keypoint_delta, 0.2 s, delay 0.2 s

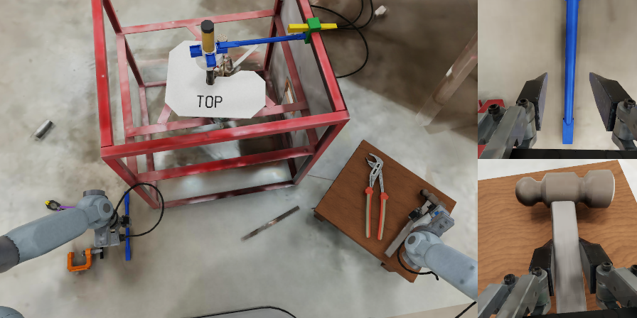R 697 1114 209, 49 72 49, 73 -2 -69, 23. L -362 1225 163, 1 100 0, -99 1 -14, 39. Camera 1297, 4 94 33, 100 -5 0

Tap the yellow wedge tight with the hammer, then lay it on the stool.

R506509497520496483486497515 L500500500495500499504500500
